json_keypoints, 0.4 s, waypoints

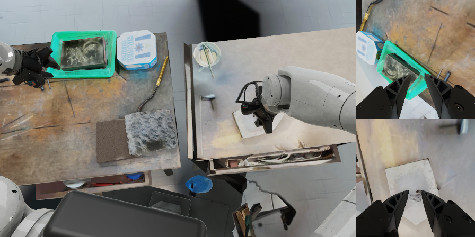R 406 -240 22, 0 1 -100, 95 31 0, 28. L 378 441 106, 32 -16 -94, -71 61 -34, 39. Camera 109 -31 874, 26 6 -96, 23 -97 0
{"right": {"points": [406.6, -240.2, 142.0, 383.2, -247.2, 22.0, 429.1, -231.9, 21.9]}, "left": {"points": [340.6, 459.6, 218.6, 357.5, 458.8, 96.2, 399.5, 422.4, 116.6]}}

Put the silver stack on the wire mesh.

{"right": {"points": [395.9, -210.1, 204.5, 386.5, -212.9, 84.4, 405.5, -206.7, 84.5]}, "left": {"points": [341.0, 459.8, 219.2, 357.8, 458.9, 96.6, 400.0, 421.8, 117.4]}}
